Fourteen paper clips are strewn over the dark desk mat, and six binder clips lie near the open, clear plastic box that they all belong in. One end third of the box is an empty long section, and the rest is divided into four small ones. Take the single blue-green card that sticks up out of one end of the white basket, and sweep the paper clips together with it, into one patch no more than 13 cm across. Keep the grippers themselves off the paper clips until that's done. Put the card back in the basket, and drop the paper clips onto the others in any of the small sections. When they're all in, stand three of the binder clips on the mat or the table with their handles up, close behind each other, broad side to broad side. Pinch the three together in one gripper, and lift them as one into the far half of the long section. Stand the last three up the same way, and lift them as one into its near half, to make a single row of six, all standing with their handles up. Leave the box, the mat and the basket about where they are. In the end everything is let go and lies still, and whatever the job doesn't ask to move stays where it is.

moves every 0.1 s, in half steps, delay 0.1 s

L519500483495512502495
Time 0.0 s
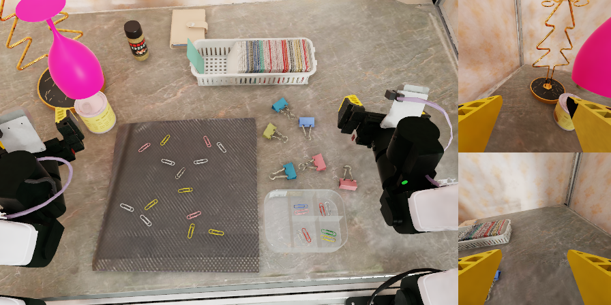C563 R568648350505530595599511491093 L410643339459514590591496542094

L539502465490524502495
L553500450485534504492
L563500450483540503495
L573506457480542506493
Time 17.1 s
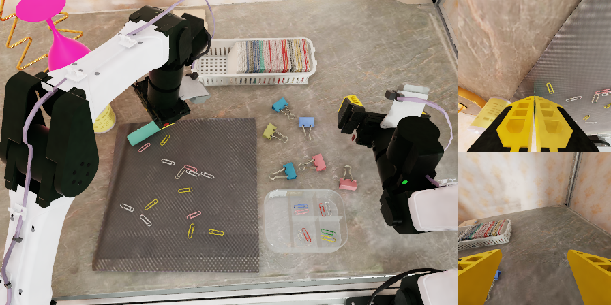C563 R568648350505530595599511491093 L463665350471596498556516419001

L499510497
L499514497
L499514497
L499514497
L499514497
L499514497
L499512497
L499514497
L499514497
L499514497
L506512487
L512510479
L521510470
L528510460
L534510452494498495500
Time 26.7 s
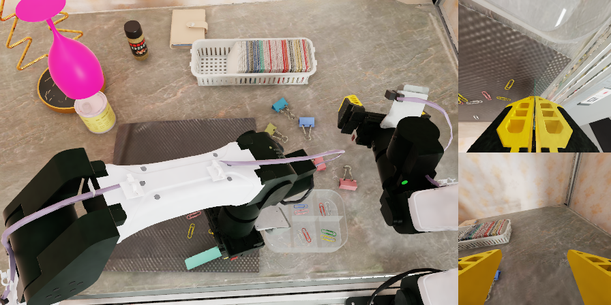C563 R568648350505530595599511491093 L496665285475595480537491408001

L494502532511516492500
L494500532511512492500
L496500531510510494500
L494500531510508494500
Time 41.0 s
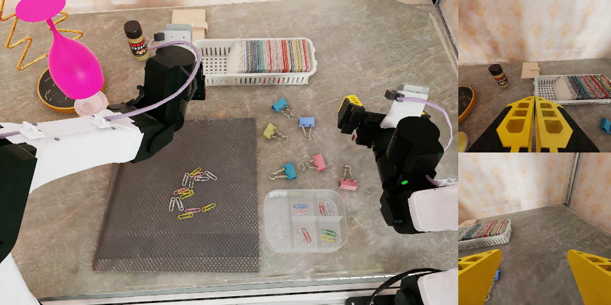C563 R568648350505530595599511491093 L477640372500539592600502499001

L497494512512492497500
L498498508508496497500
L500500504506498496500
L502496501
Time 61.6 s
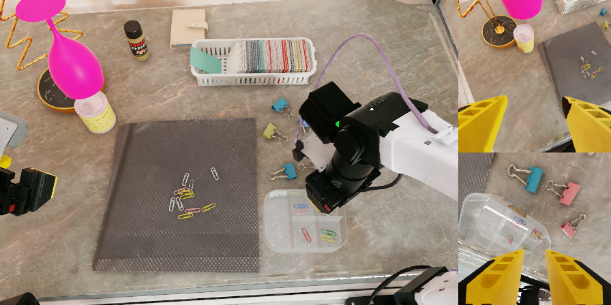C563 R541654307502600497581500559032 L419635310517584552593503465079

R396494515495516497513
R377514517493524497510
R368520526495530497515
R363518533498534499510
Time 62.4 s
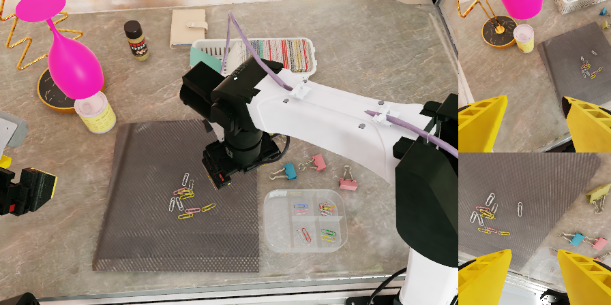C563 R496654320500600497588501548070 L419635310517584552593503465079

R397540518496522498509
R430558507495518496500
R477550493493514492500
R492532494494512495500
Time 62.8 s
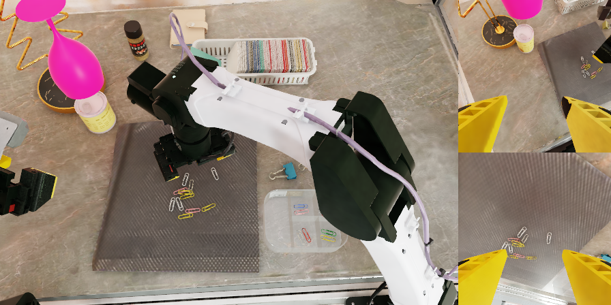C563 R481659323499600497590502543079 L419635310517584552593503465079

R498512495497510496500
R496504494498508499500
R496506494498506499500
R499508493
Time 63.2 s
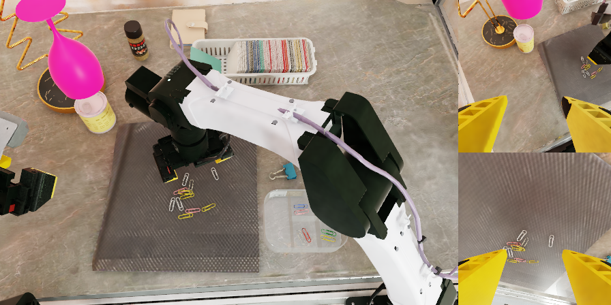C563 R481661324500600496591501540079 L419635310517584552593503465079

R499508493
R499508493
R500508496
R502508496
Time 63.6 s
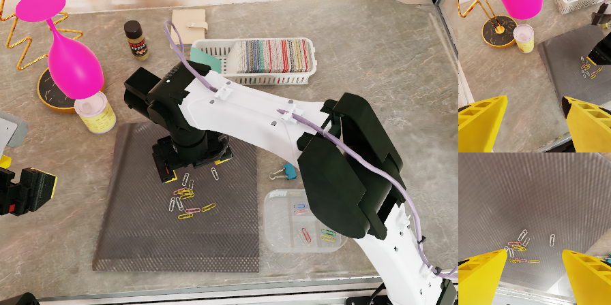C563 R480661323501600496592501539079 L419635310517584552593503465079

R501506498
hold
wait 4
R504520495500510500507
R507538494500520500507
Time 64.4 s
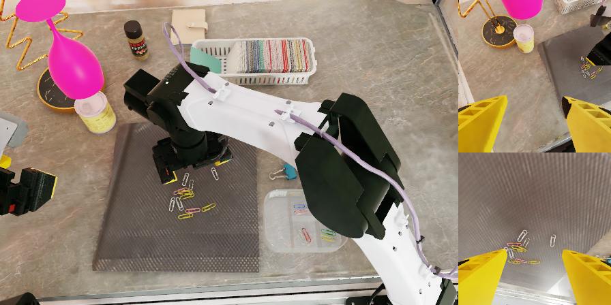C563 R480661323501600495592501538080 L419635310517584552593503465079

R507550494501524503507
R498546499504522506500
R491538505506516507500
R489530506506510507500
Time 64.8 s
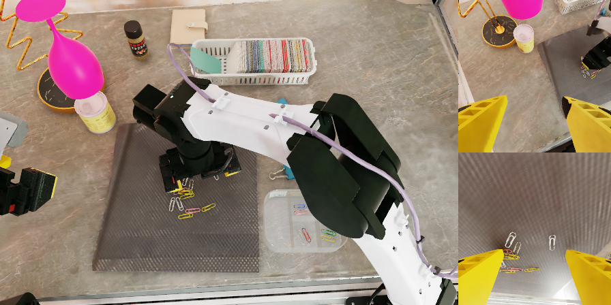C563 R483670321504600493596498528088 L419635310517584552593503465079

R489520506504504506500
R491516505504502506500
R494512504
R495512502
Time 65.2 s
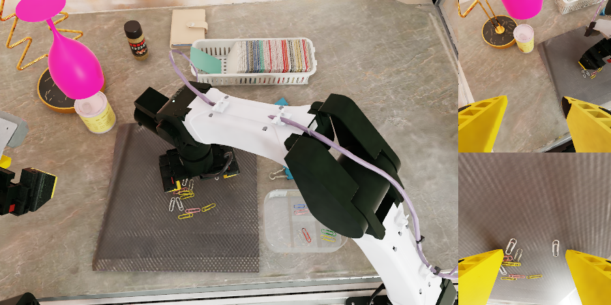C563 R483671321502600494596500527088 L419635310517584552593503465079

R497510501
R497510501
R497510501
R497510501
R497510501502500501495
R498510499502500501495
R497508501502500501494
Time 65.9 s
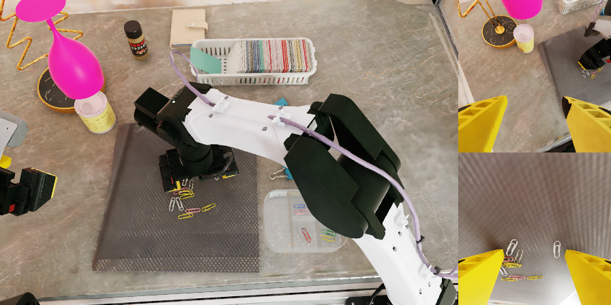C563 R482671321501600494596501527085 L419635310517584552593503465079

R502508501500502500494
R502508501500502500494
R502508501500500500494
R502508501500500500494
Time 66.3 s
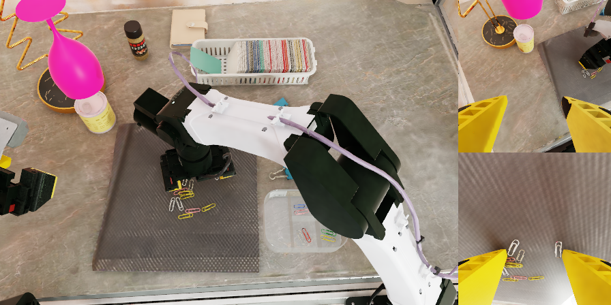C563 R482671321500600495596501526078 L419635310517584552593503465079

R502508501500500500494
R502508501500500500494
R502508501500500500494
R502508501500500500494
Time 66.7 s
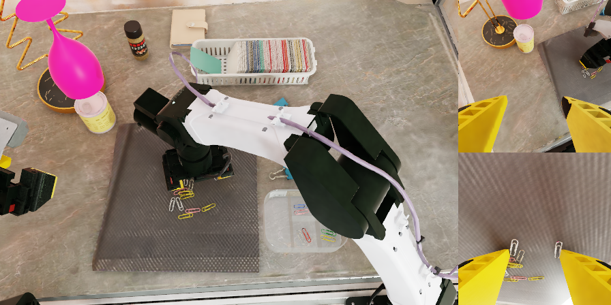C563 R482671322500600495596501526069 L419635310517584552593503465079

R503508499500500500494
R503508499500500500494
R503508499500500500494
R503508499498500499494
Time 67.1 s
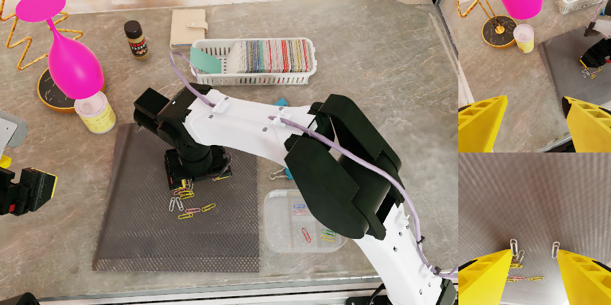C563 R482671322500600495596501526062 L419635310517584552593503465079

R504508497498500499494
R503508499498500499494
R503508499498500499494
R503508499498500499494
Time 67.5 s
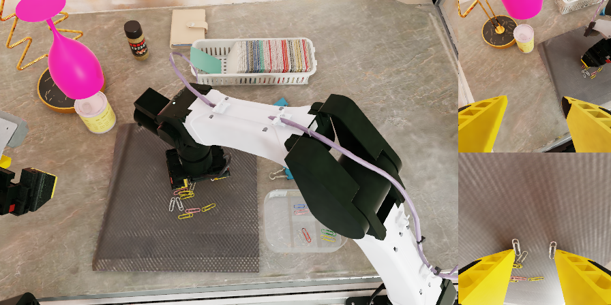C563 R482671322500600495596501526055 L419635310517584552593503465079

R503508499498500499494
R503508499498500499494
R503508499499500497494
R503508499499500497494
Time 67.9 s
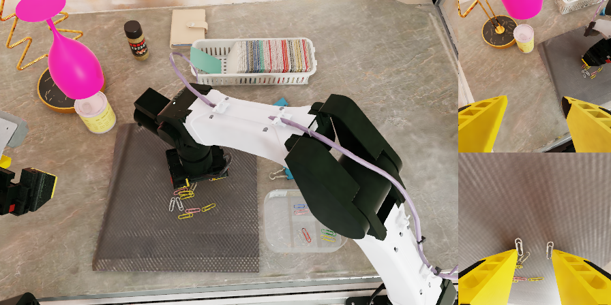C563 R482671322500600496596501526047 L419635310517584552593503465079

R503508499499500497494
R503508499498500499494
R503508499498500499494
R503508499498500499494
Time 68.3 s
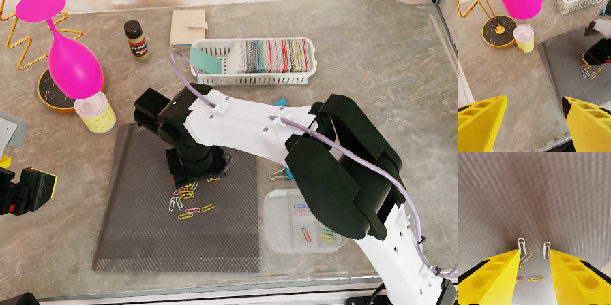C563 R482671322500600496596501526040 L419635310517584552593503465079

R503508499498500499494
R503508499498500499494
R504508497498500499494
R504508497498500499494
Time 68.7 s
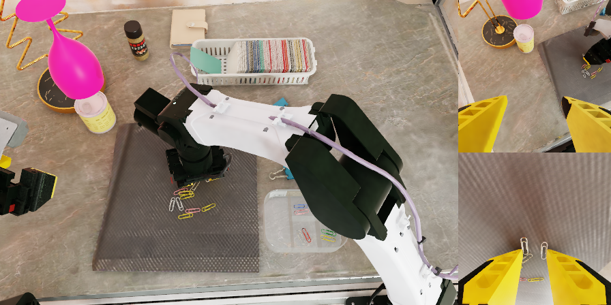C563 R482671322500600496596501526032 L419635310517584552593503465079

R504508497498500499494
R504508497496500498494
R504508497497500496494
R504508497496500498494
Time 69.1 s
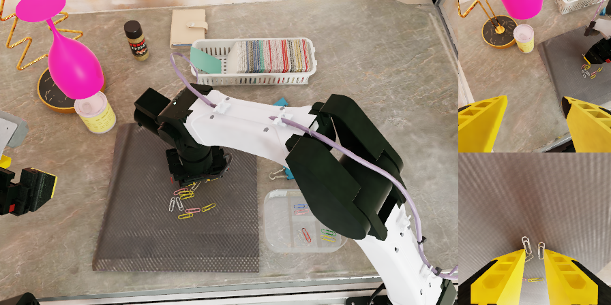C563 R482671322500600497596501526025 L419635310517584552593503465079

R502508496496500498494
R504508497496500498494
R504508497496500498494
R502508496496500498494
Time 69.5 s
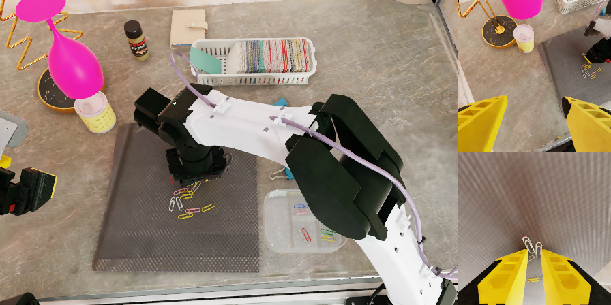C563 R482671322500600497596501526017 L419635310517584552593503465079

R502508496496500498494
R502508496496500498495
R502508496496500498495
R503508495496500498507
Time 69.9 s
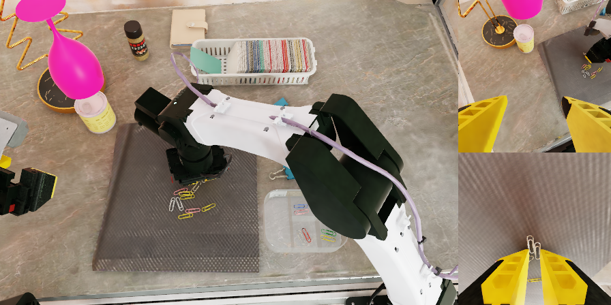C563 R482671322500600497597501526014 L419635310517584552593503465079

R503508495
R503508495
R503508495
R503508495
R503508495
R503508495
R503508495
R504482495
R504458495
R526438497
R547418498
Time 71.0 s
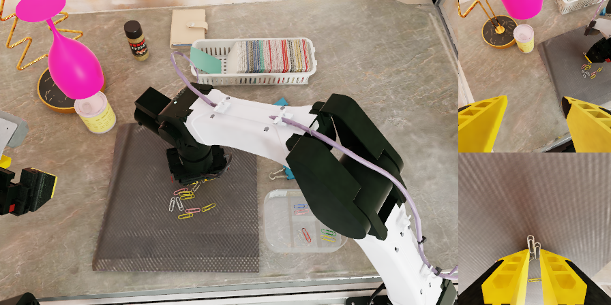C563 R482671322501600496597500526014 L419635310517584552593503465080

R582404499
R613390500500496500500
R631392504503482504500
R627404507506468505500
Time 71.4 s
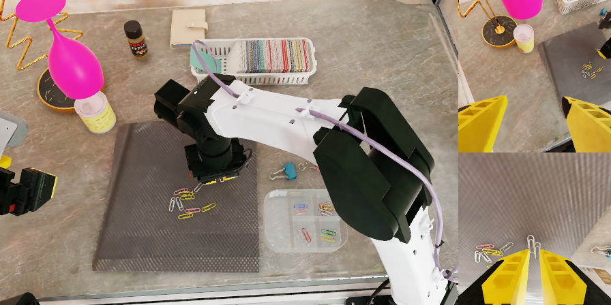C563 R494665321503600492597499524014 L419635310517584552593503465080

R627428502505452504500
R623442503505442504500
R622448504506438505500
R621448506509436509500
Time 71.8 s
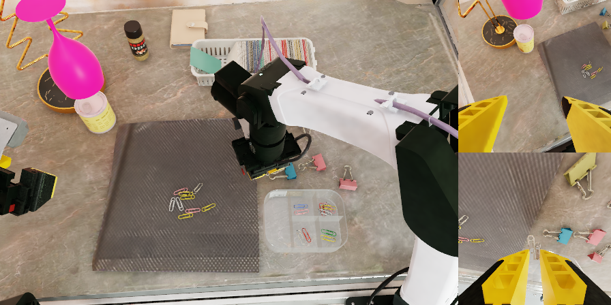C563 R519659320505599490591499542014 L419635310517584552593503465080

R602450495511446510500
R584454482511456510500
R559460464512468508500
R546464453510476507500
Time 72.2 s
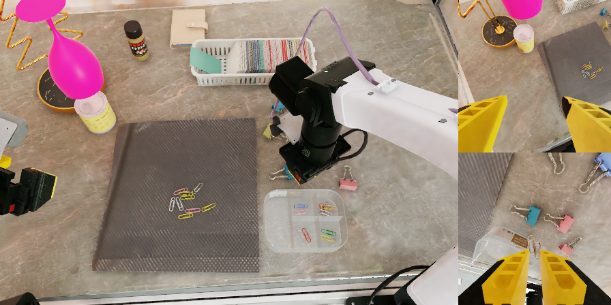C563 R535657316505599490582501557014 L419635310517584552593503465080

R538466447513484506500
R535468448513488506500
R526482464513492506500
R515494483513494506500
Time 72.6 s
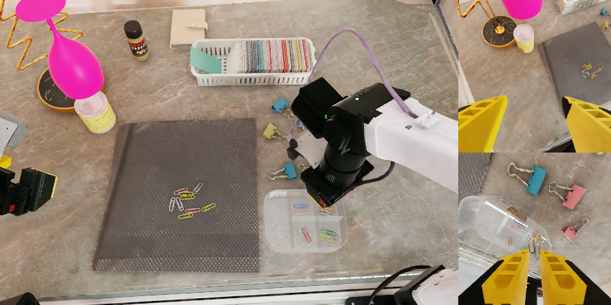C563 R542657305505599491579501561014 L419635310517584552593503465080

R504508497511494505500
R498514508511494505500
R495502515512496508500
R493490519512496508500
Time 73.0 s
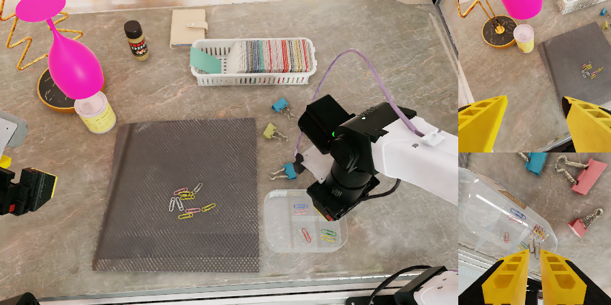C563 R543661303505599490579502561014 L419635310517584552593503465080

R494482517511496505500
R496482514509494504500
R497482512507494503500
R497480512507496503500
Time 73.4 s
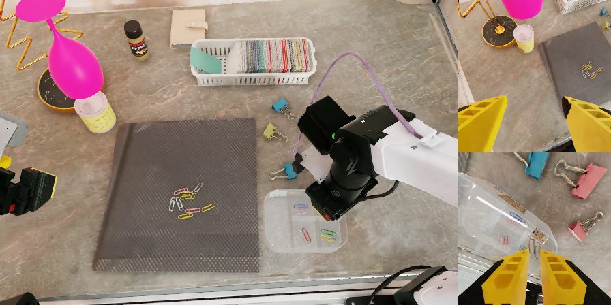C563 R543662304504600492579501562014 L419635310517584552593503465080

R496482509507496503500
R496482509507498503500
R496482509507498503500
R497486507
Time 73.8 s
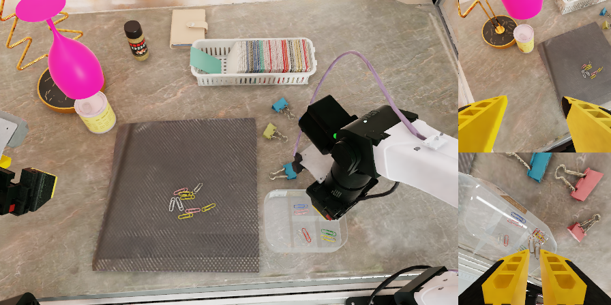C563 R543661304504600494577501563014 L419635310517584552593503465080

R497492505
R500494504
hold
hold
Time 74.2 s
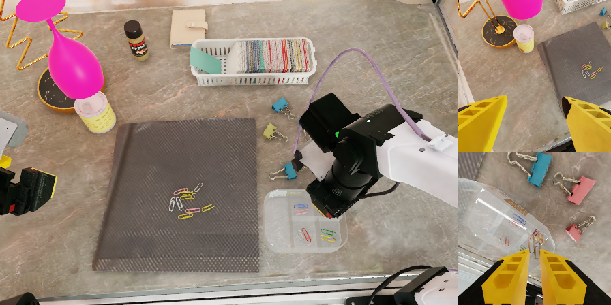C563 R542660305502600496577501564014 L419635310517584552593503465080

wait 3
R505500498
R510500498
R510500498
R505500498
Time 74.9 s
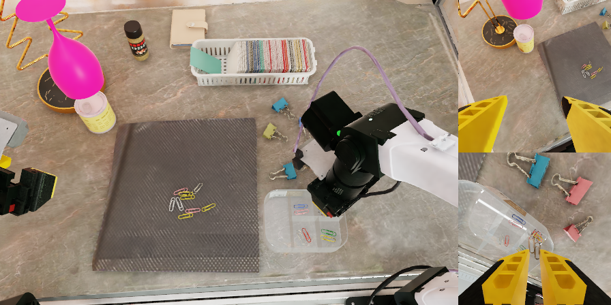C563 R543659305502600496577501563014 L419635310517584552593503465080

R504502495498500499514
R502502496496500498509
R502502496498500499507
hold
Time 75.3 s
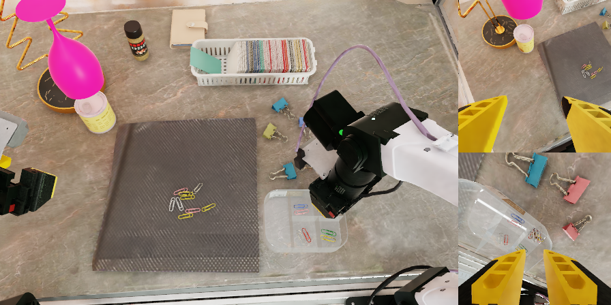C563 R543659305502600496577501563024 L419635310517584552593503465080

R503502495496500498506
R503502493496500498505
R499476497
R492448503
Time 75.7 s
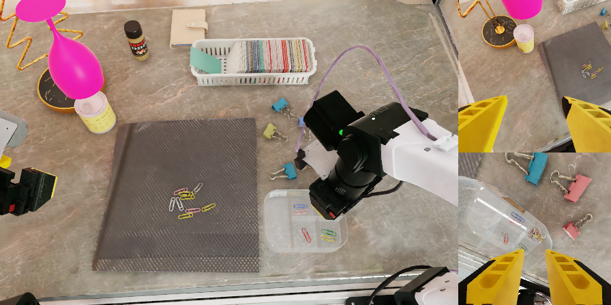C563 R544658304503600495577501563030 L419635310517584552593503465080

R463444507500486500505
R441456503500472500505
R409488492497452496510
R387514491492440494508
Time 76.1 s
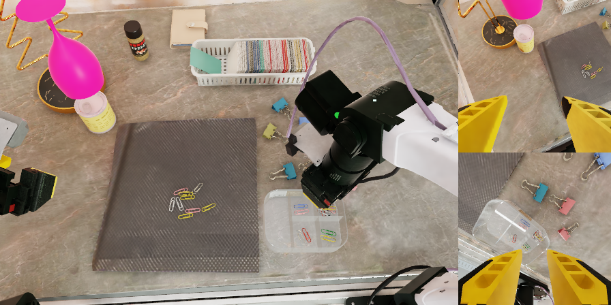C563 R537649307501600499572500569036 L419635310517584552593503465080

R372528495493432492512
R370530499494430495508
R367526501497426496511
R364528502499424497508
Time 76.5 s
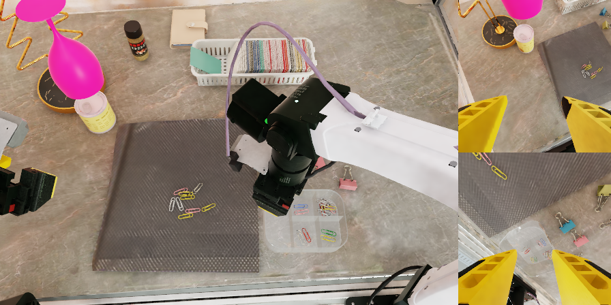C563 R517650307504600498544500590051 L419635310517584552593503465080

R365530500497424496512
R368532498496422494508
R368534498498424495512
R369536496498424495508
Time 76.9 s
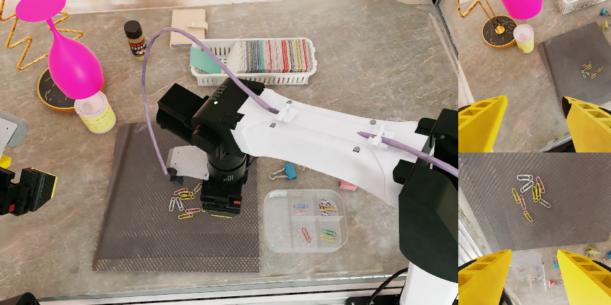C563 R494652308502600501507499600066 L419635310517584552593503465080

R404556492497440492507
R437576488496456489500
R480570486493474488500
R494552490494486490500
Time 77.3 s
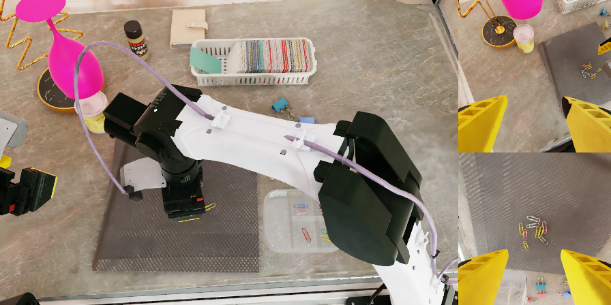C563 R478656309502600502479498598074 L419635310517584552593503465080

R493532492496492494500
R492524494497494496500
R494528493497496496500
R498530490496496494500
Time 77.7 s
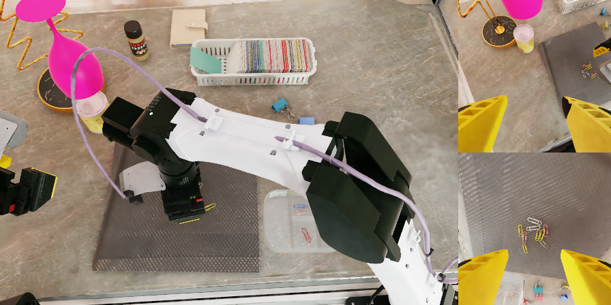C563 R478658309503600502475499597074 L419635310517584552593503465080

R498528490496498494500
R497522492
R498510495
hold
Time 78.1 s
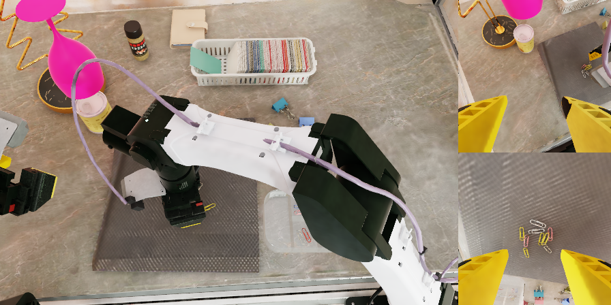C563 R478662308506600500474501597074 L419635310517584552593503465080

hold
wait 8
R497516505
R498534510501502503500
R498546510501502503500
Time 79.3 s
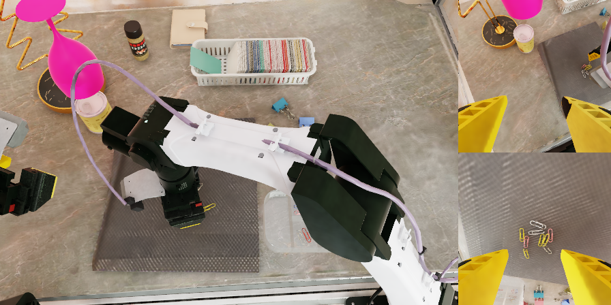C563 R477662308505600501474500596074 L419635310517584552593503465080

R502558510501502503500
R506556505498500499500
R508556502
R508544502
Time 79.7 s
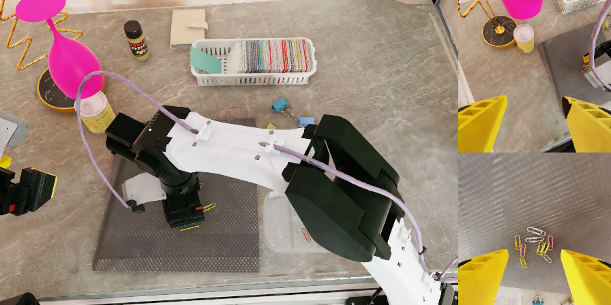C563 R476668308503600502474499596074 L419635310517584552593503465080

R509536500498500495500
R509528500498500495500
R511526501496500494500
R511526501496500494500
